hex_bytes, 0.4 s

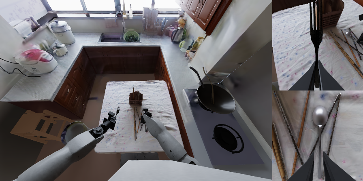R 98 923 272, 0 99 17, 100 0 2, 19. L -177 786 249, 32 65 69, 90 0 -43, 7. Base. Head 0 55. Camera 963, 1 82 57, 100 -1 0

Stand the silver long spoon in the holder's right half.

8137EA8858117F4816CC2800800800800800800FFF800800800800800
